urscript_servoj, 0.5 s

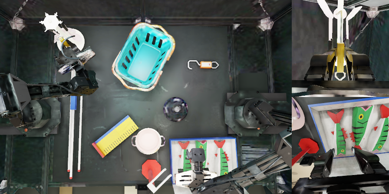R joints 41 11 21 -1 61 130, -241 -192 81, 1 -2 -100, 3 -100 2, 60. L joints 18 14 45 75 89 -149, 276 308 147, 84 52 -16, -53 85 -1, 9. Camera -1 3 888, 9 -1 -100, 0 -100 1
servoj([0.7233, 0.1935, 0.3593, -0.0207, 1.0577, 2.2709]) # right
rq_move(4) # right
servoj([0.3126, 0.2462, 0.7815, 1.3107, 1.5463, -2.6019]) # left
rq_move(217) # left

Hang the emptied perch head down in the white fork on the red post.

servoj([0.7066, 0.2222, 0.3360, -0.0239, 1.0487, 2.2519]) # right
rq_move(0) # right
rq_move(239) # left
